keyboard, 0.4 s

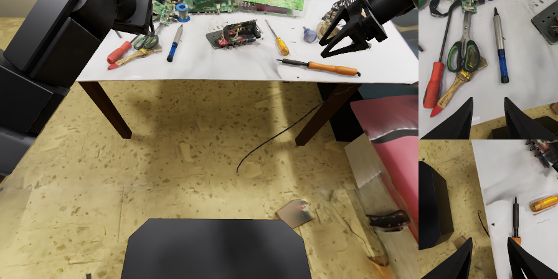R 269 263 398, -52 85 11, 21 1 98, 42. L -159 262 457, 12 85 52, 97 0 -23, 38. Base. Camera 365, 0 87 50, 100 0 0

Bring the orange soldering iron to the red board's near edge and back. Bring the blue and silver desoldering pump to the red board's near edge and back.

R> x1 L> x1 B 19 -4 0.0
